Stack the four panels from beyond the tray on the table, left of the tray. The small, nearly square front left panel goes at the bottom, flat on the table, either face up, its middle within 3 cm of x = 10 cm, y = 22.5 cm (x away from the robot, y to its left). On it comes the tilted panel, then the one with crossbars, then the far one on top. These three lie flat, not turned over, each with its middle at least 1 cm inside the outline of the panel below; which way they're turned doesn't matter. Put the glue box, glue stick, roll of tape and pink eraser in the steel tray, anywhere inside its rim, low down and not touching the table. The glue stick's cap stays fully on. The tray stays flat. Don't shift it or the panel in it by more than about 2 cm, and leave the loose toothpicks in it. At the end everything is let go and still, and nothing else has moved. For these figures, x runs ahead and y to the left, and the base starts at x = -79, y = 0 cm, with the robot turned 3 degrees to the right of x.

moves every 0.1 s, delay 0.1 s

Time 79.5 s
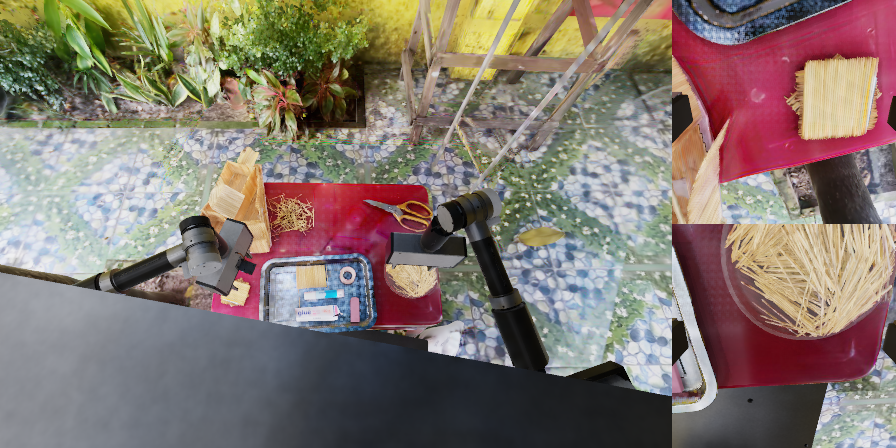C565 R547694309500600501600501494082e590645235 L440701307500600501471501404082e364638260 E510566

hold
hold
hold
hold
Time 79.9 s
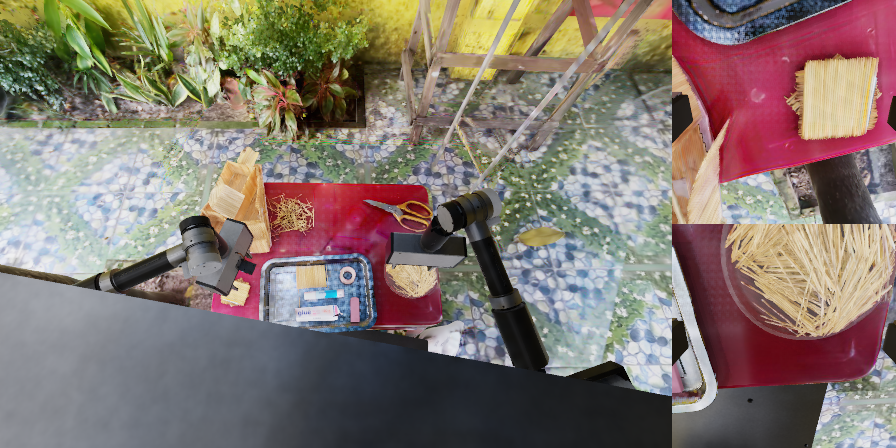C565 R547694309500600501600501494082e590645235 L440701307500600501471501404082e364638260 E510566

hold
hold
hold
hold
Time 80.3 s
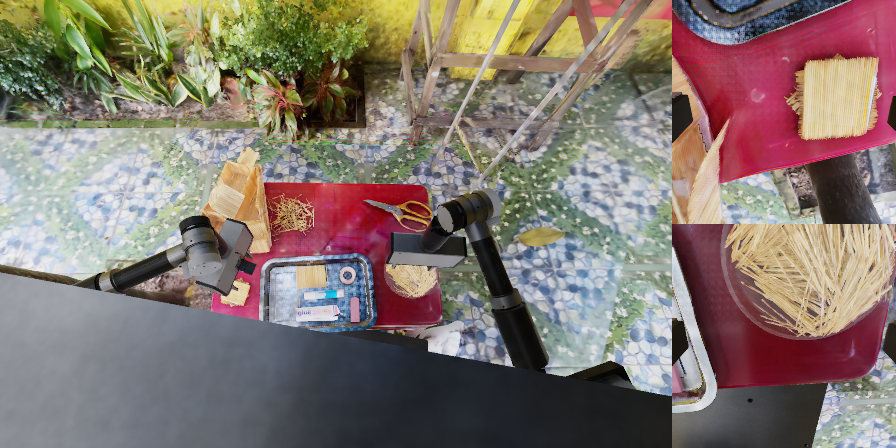C565 R547694309500600501600501494082e590645235 L440701307500600501471501404082e364638260 E510566

done
